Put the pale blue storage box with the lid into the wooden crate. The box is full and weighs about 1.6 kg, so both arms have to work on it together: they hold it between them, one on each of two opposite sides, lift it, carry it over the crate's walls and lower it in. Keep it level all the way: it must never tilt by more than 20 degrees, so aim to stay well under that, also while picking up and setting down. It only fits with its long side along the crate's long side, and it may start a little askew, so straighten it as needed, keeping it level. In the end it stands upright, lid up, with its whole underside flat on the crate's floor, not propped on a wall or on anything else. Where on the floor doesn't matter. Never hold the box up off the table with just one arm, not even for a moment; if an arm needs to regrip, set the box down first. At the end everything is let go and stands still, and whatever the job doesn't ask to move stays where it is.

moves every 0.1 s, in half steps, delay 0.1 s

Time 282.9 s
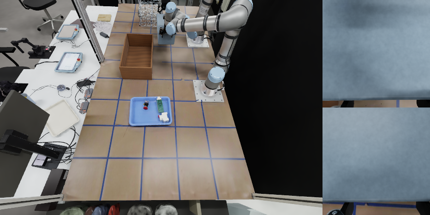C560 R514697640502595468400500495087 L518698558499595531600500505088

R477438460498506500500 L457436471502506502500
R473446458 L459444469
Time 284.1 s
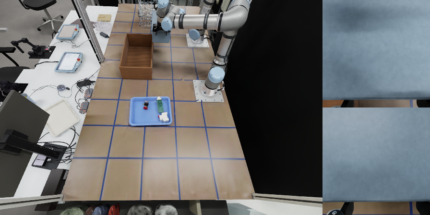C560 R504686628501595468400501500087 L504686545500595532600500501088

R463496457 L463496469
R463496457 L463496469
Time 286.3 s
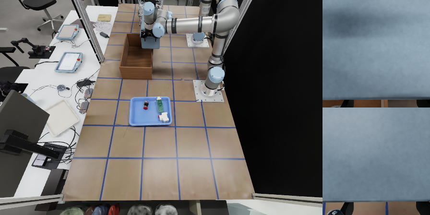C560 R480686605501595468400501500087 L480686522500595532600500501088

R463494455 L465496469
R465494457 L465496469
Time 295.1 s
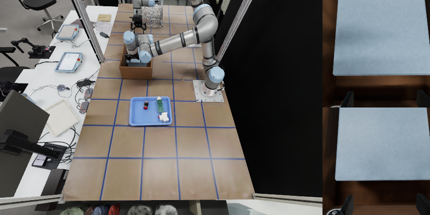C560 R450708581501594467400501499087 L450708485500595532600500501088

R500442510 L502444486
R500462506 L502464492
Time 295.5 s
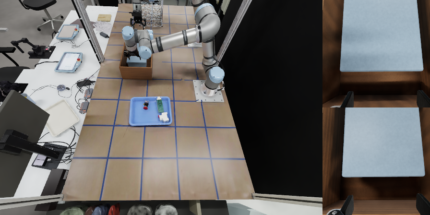C560 R450703582501594467400501499087 L450702483500595532600500501088

R500490500 L500492498
R498492500 L500496498
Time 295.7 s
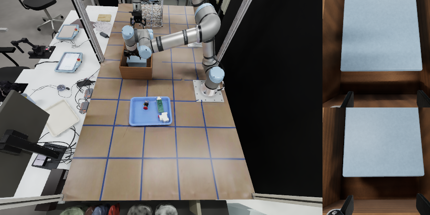C560 R450702582501594467400501499087 L450701483500595532600500501088

R498494500
R498496500
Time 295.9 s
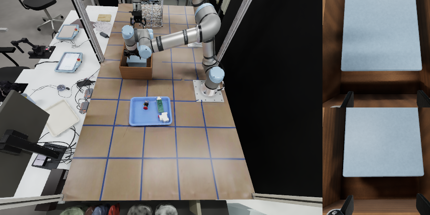C560 R450701582501594467400501499087 L450701483500595532600500501088

hold
hold
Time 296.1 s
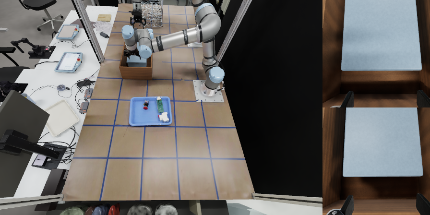C560 R450701582501594467400501499087 L450701483499595532600500501088

hold
hold
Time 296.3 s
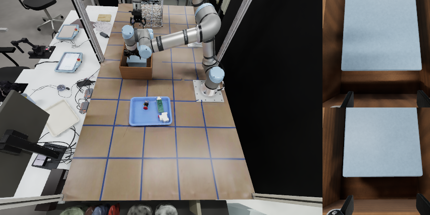C560 R450701582501594467400500499087 L450701483499595532600500501088

hold
hold
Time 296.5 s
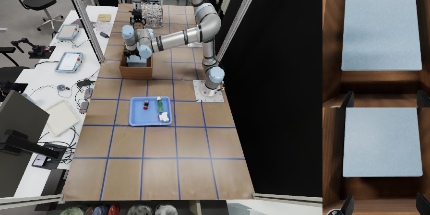C560 R450701582501594467400500499087 L450701483499595532600500501088

hold
hold
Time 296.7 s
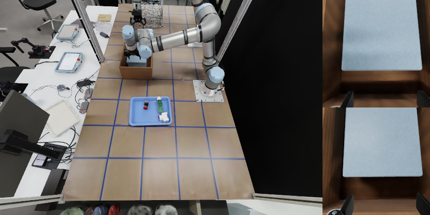C560 R450701582501594467400500499087 L450701483499595532600500501088

hold
hold
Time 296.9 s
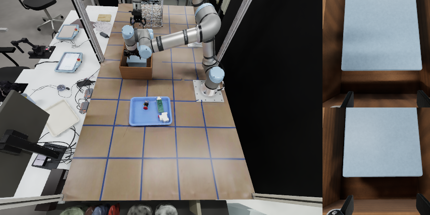C560 R450701582501594467400500499087 L450701483499595532600500501088

hold
hold
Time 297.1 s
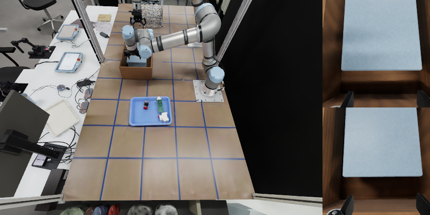C560 R450701582501594467400500499087 L450701483499595532600500501088

hold
hold
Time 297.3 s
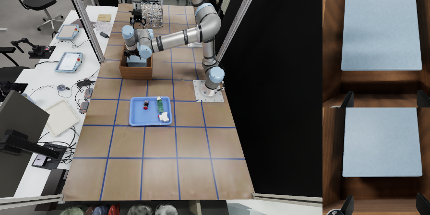C560 R450701582501594467400500499087 L450701483499595532600500501088

done
